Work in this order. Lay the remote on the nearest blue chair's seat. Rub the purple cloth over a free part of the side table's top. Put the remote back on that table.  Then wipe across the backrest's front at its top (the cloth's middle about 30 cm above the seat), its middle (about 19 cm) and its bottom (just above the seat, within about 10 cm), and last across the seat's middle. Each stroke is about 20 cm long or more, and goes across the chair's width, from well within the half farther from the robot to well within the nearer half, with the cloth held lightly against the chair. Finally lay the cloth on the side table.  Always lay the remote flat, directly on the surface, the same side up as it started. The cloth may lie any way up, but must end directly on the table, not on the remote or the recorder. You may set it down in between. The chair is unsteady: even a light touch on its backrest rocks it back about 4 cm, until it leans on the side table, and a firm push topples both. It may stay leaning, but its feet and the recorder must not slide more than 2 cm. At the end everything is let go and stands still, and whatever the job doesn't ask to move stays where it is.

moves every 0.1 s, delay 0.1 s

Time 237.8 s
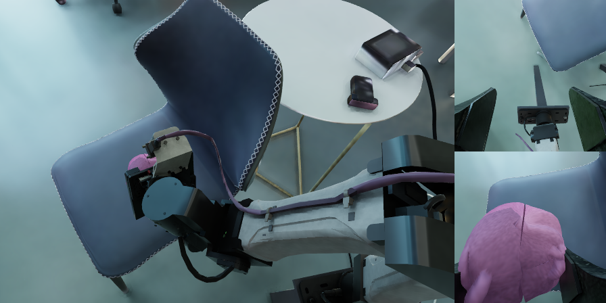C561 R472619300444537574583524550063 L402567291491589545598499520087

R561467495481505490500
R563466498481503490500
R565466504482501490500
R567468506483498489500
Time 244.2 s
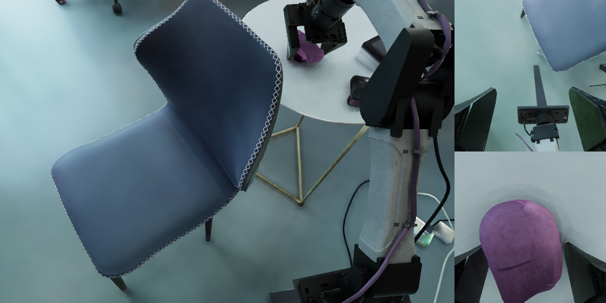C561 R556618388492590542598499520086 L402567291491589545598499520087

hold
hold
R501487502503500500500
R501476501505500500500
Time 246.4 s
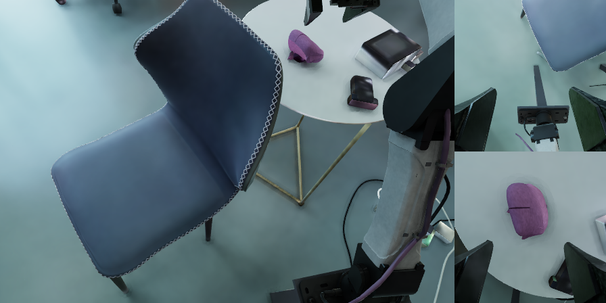C561 R557589383490583555598498520086 L402567291491589545598499520087

R500502502
R500501502
R500501502
R500501502
R500501502
R500502502
R500502502
R500503502
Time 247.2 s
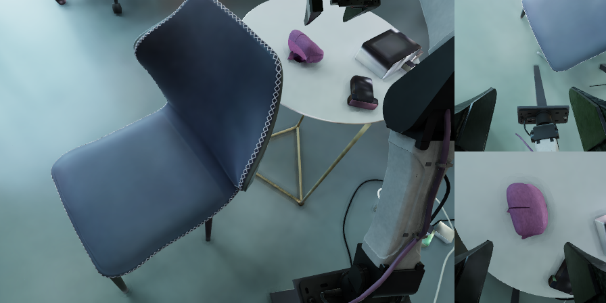C561 R557589383490583556598498520086 L402567291491589545598499520087

R500503501
R500506501
R500506501
R500506501
R500506501
R500505500
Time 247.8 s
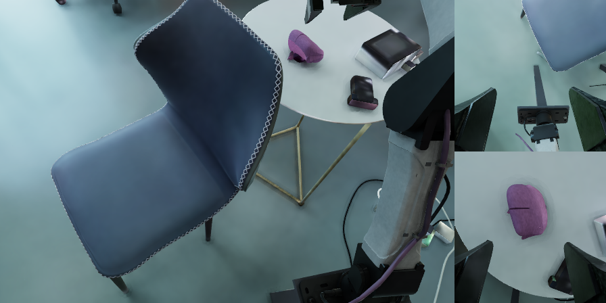C561 R557588383490582556598498520086 L402567291491589545598499520087

R500504500
R500503500
R500503500
R500503500
R500503500
hold
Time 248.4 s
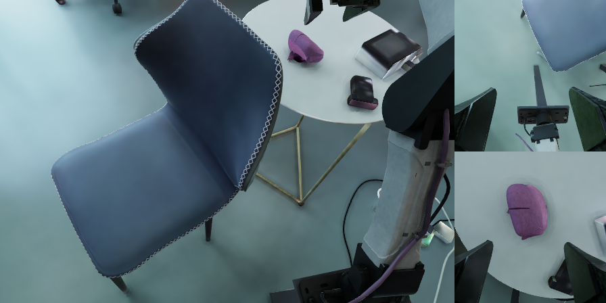C561 R557589383490583555598498520086 L402567291491589545598499520087

hold
hold
hold
hold
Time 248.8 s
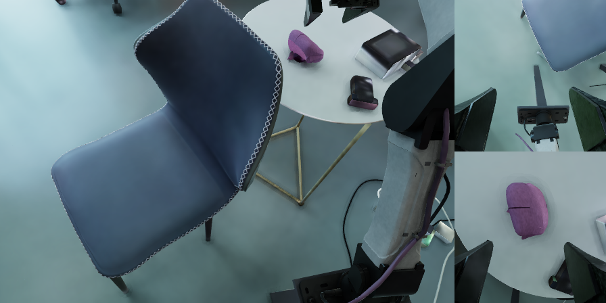C561 R557589383491583555598498520086 L402567291491589545598499520087

hold
hold
hold
hold
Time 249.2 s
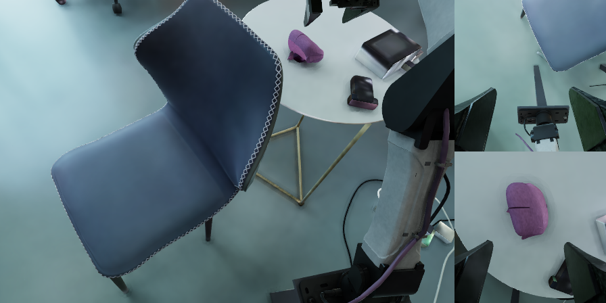C561 R557589383491583555598498520086 L402567291491589545598499520087

done
